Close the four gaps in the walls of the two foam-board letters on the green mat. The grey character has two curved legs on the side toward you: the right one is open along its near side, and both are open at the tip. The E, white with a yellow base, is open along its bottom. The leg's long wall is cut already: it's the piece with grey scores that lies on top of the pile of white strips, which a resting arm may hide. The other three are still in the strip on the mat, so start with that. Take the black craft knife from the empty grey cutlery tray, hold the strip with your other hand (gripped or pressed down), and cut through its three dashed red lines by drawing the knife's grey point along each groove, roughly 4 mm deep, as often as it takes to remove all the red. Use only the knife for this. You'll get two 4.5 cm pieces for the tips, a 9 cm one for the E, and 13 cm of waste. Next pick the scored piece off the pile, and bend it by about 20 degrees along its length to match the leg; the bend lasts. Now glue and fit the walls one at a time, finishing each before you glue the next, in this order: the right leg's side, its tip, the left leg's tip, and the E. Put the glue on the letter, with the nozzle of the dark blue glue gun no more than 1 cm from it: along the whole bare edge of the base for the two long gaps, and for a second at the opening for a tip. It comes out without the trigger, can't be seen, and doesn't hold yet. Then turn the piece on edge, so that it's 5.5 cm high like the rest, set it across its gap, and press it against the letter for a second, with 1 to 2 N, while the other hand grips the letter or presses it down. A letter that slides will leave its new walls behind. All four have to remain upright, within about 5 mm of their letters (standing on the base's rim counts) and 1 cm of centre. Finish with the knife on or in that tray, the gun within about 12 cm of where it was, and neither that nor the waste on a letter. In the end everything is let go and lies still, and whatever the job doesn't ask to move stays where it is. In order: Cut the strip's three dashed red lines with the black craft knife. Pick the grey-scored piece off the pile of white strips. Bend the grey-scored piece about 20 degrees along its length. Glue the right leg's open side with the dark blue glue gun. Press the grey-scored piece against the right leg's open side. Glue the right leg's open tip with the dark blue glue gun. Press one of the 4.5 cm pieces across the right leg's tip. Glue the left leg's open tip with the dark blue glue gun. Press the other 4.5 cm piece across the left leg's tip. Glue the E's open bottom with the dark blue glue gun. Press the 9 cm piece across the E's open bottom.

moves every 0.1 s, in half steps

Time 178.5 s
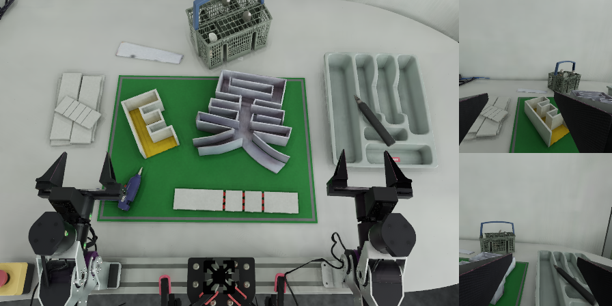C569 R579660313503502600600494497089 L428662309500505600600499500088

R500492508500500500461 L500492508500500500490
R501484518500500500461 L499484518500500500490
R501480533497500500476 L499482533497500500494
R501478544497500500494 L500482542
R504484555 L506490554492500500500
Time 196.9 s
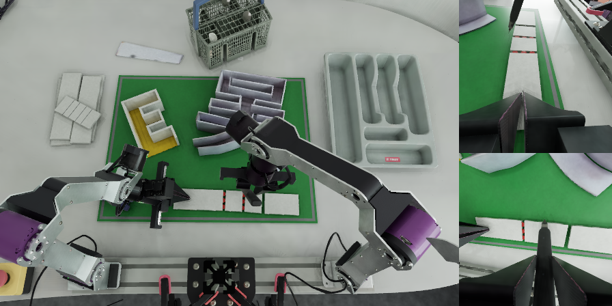C569 R519690294485597480599515501021 L480709296572570499497502400000

R500498503 L496508496
L496508496
L496508496
L496508496
L496508496
R500506497 L496508496
R500512494 L496508496
R501516487 L496508496
R503516480 L496508496
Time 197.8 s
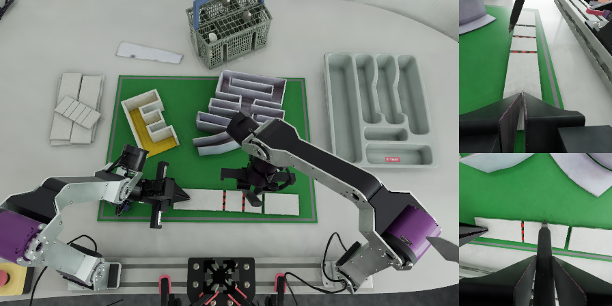C569 R519691294485597480599516501021 L480709296572570499497502400000

R500508472 L496508496
R499502467 L496508496
R499500465 L496508496
R499502465 L496508496
R500502466 L496508496
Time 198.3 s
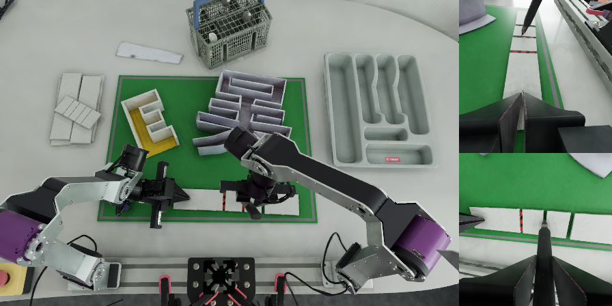C569 R519692287485597479599515501021 L480709296572570499497502400000

R500502466 L496508496
R499502465 L496508496
R499502465 L496508496
R500498469 L496508496
R500496469 L496508496
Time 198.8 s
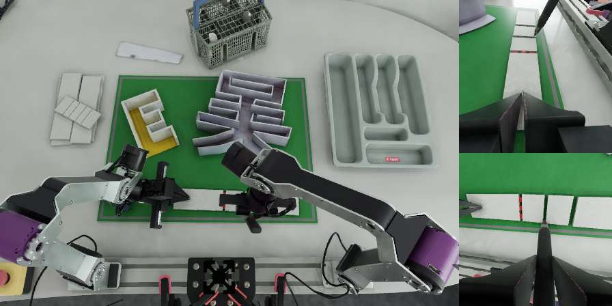C569 R519692279485597480599515501021 L480709296572570499497502400000

R497486483 L496508496
R494480494 L496508496
R477486525 L496508496
R463492548 L496508496
R460502554 L496508496
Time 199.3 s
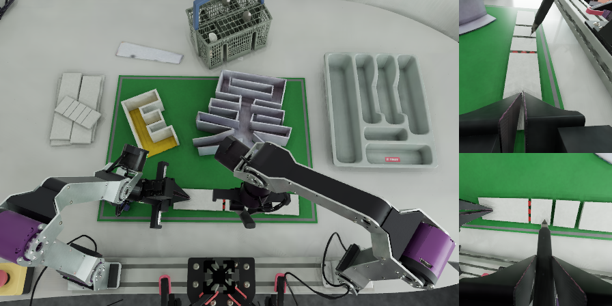C569 R514689283485597480599516501021 L480709296572570499497502400000

R476504535 L496508496
R480504528 L496508496
R482502527 L496508496
R480502528 L496508496
R484502521 L496508496
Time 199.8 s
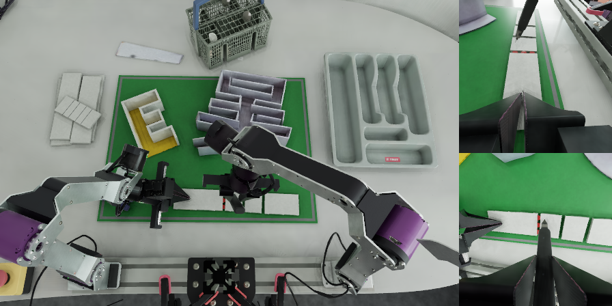C569 R510689290485597480599516501021 L480709296572570499497502400000

R487502518 L496508496
R490502516 L496508496
R492502514 L496508496
R490502513 L496508496
R490502513 L496508496
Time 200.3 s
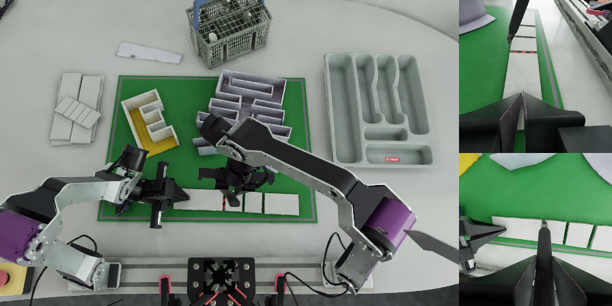C569 R507689294485597480599516501021 L480709296572570499497502400000

R493502510 L496508496
R497500506 L496508496
L496508496
L496508496
L496508496
L496508496
L496508496
L496508496
L496508496
R500508497 L496508496
R499514496 L496508496
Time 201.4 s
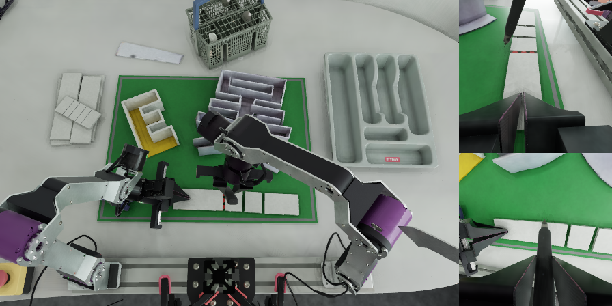C569 R506690295485597480599516501021 L480709296572570499497502400000

R499518490 L496508496
R501518484 L496508496
R500512475 L496508496
R499506467 L496508496
R499500465 L496508496
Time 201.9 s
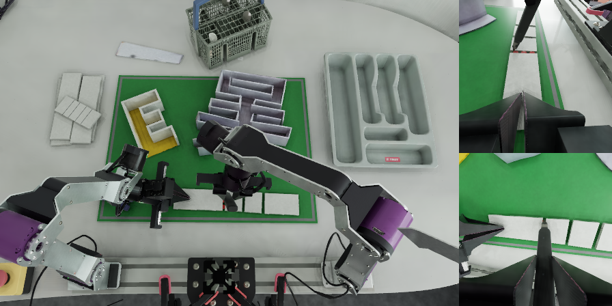C569 R506693291485597480599515501021 L480709296572570499497502400000

R500498463 L496508496
R499498465 L496508496
R499500465 L496508496
R497500463 L496508496
R499500462 L496508496
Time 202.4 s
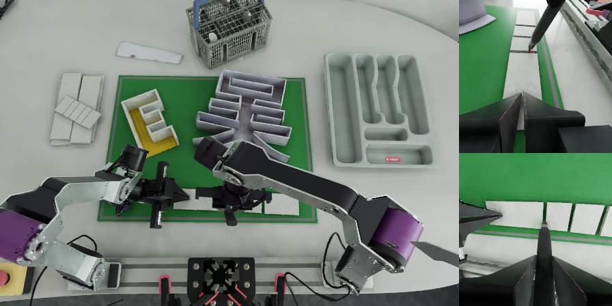C569 R506693283485597480599515501021 L480709296572570499497502400000

R499496465 L496508496
R499494467 L496508496
R499468482 L496508496
R499444493 L496508496
R494430500 L496508496
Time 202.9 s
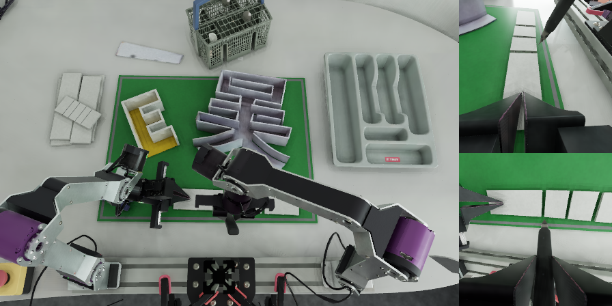C569 R507686278487597479599514501021 L480709296572570499497502400000

R493428504 L496508496
R494454503 L496508496
R493480501 L496508496
R497496500 L496508496
L496508496
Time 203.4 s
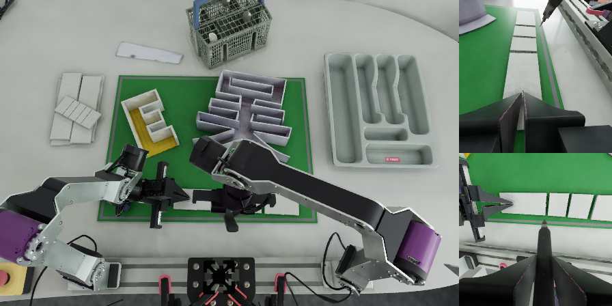C569 R506679279485597480599515501021 L480709296572570499497502400000

L496508496
L496508496
L496508496
L496508496
R524496516508498503490 L496508496
R548494534517496503490 L496508496
R565492545523496503490 L496508496
R545494528514496503490 L496508496
R544494527514496503490 L496506496
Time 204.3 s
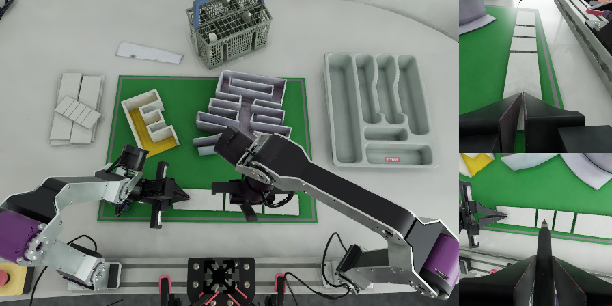C569 R516677286483598490598517507021 L480709296572570499497502400000

R554496537517494503490 L497504497
R564494544521496504490 L499502499
R544496530516498501490
R544496527516496501490 L500500500
R552496535518492504490 L501498501
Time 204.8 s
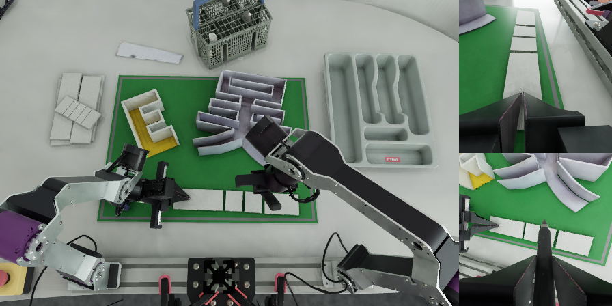C569 R528676294481598503597518516021 L480709296571570499497502400000

R565494545521496504490 L501496501
R545496528516500501490
R545498528516500501490 L500482500
R554500537520492503490 L499468501
R565498542521496504490 L501456507
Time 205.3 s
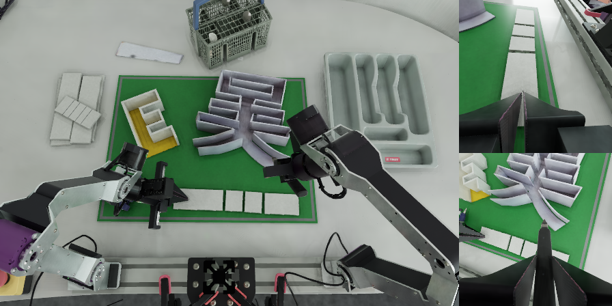C569 R541675304478596518596518523021 L479707295570572498498499400000

R544500527513500501490 L504466510504500496500
R544502527513498501490 L497460514501490496540
R552504535520492503490 L487450516494482497540
R566504541521498504490 L484438521494478497540
R545504525513500501490 L492452520500484497540
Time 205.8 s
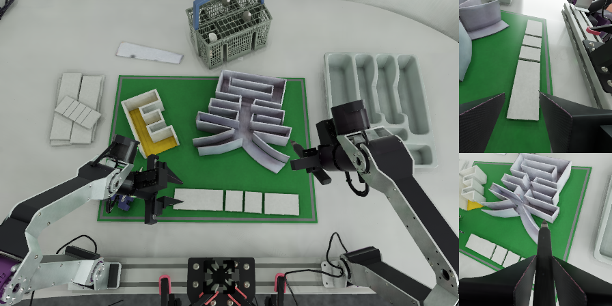C569 R552675312475592529594516530021 L477699297569572501508495400044

R545506525513500501490 L483458523500484497527
R554508534517494503490 L470458527493480499512
R568510540520496503490 L465450535493476499500
R544510524513500501490 L480462528499484499500
R544514521511500503490 L489476520499484499500
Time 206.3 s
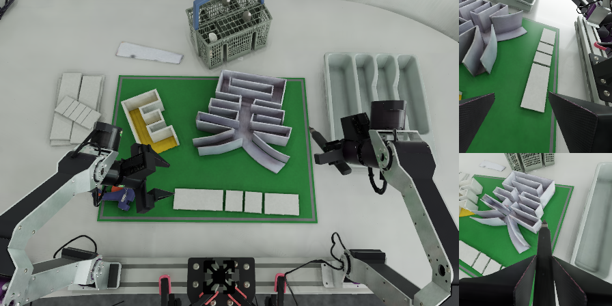C569 R565676320471586541592514536021 L470690303567574509524491403072

R552516530517494503490 L489486514493480499500
R569520538518498501490 L486486514492476500500
R544516521510498501490 L492488511496484499500
R544518521508498503490 L492486511497486497500
R552520530516494504490 L487488513493480499500
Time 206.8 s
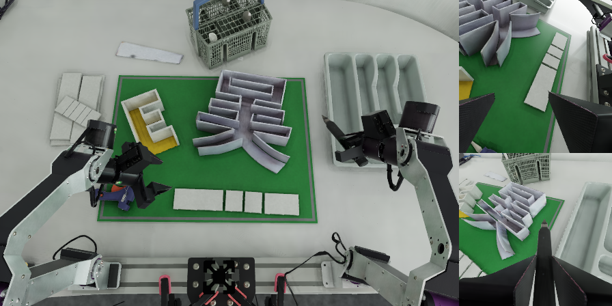C569 R575678327467580550590511543021 L467689306564575514538485409072

R568526537517498503490 L483488517492478500500
R545522523510500501490 L490490513496486499500
R544522521510498501490 L489490514496484499500
R552520530517492503490 L484492516494480500500
R566528535516496504490 L482490518494478500500
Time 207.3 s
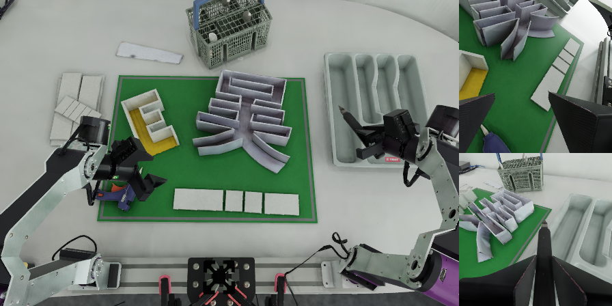C569 R588682334462571560588506548021 L463688309559578520553480418072

R547520524510498501490 L490490513496486499500
R545518525511498503490 L489492514496484499500
R554516534517494503490 L483494517493478499500
R569524538518496501490 L480492520493478499500
R547520524511498503490 L489492514496486499500
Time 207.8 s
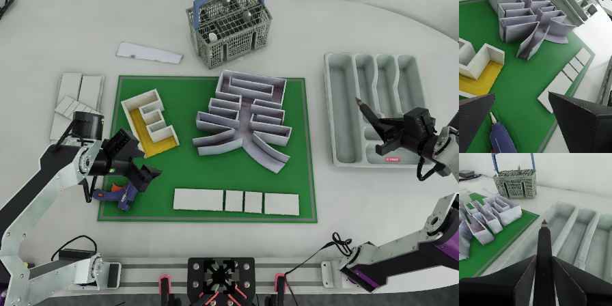C569 R602686342458561567586502552021 L458688313554580525568476430072

R537530528510498501490 L483494517492480500500
R538538538516494501490 L475496523489470500500
R531534528510496501490 L480496520493480499500
R510548521 L480494520492478500500
R490554527 L472496525487468501500
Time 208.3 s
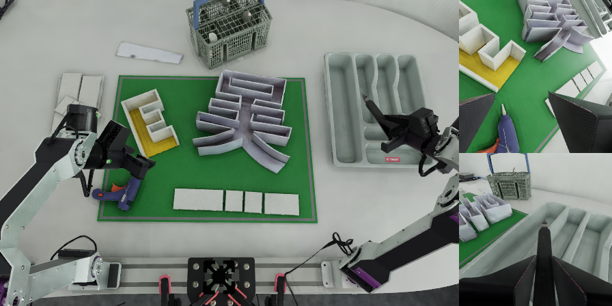C569 R608693350456555572584498553021 L452688318546584528582472450072

R487550518 L467494530487466501500
R489540503 L467494530487464501500
R496522499497500500527 L467494530486464500500
R499510499499500499527 L469494531486466500500
R503486489500500500521 L466496531487464501500
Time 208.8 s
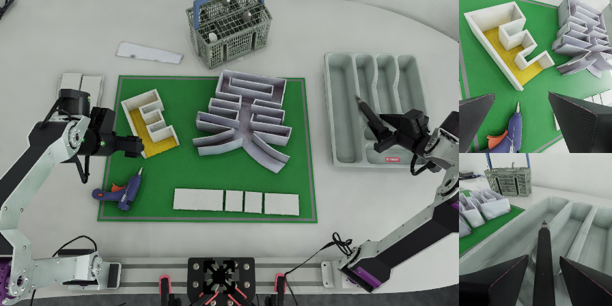C569 R607699351455555571584499554045 L443687325533589530594471483072

R510466479 L466496531487464501500
R521450467 L466496531486464500500
R528444460 L467496533484464501500
R533442459 L469498531486466503500
R533442456 L469496531487468501500
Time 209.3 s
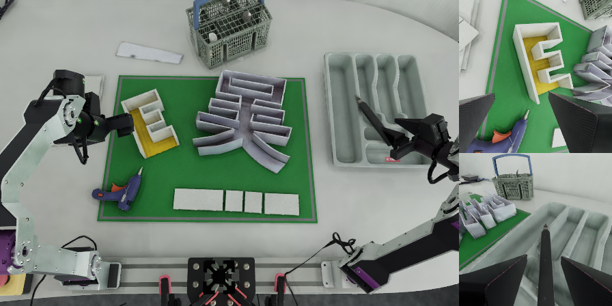C569 R611689343455555570584500555047 L435687331521594527596474514072

R521460473 L482498521493480499500
R511480492 L480498523492478500500
L473498524486468500500
L467498530486464500500
L467500533487464501500
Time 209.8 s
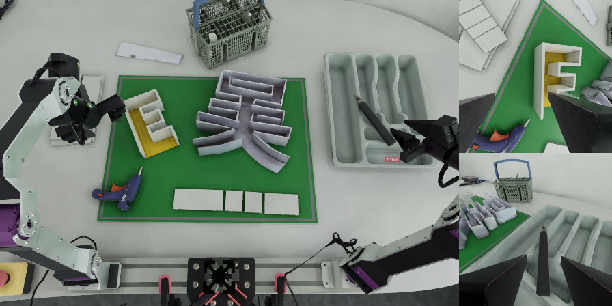C569 R614684339456555571584499554047 L426687337511597520587481544072

L470502530487464501500
L472502528486464500500
L473504527486464500500
L473506527486464503500
L463516534487468501500
